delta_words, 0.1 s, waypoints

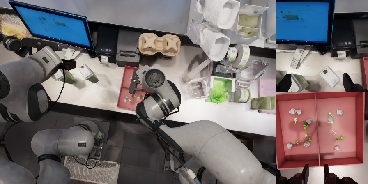R 60 928 116, 0 100 2, 25 -2 97, 30. L -321 709 218, 5 89 46, 99 3 -16, 89. Camera 1104, 0 99 11, 100 0 0

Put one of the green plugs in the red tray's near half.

R left 21 down 3 away 5 tipnear 1 ccw 4 open 1
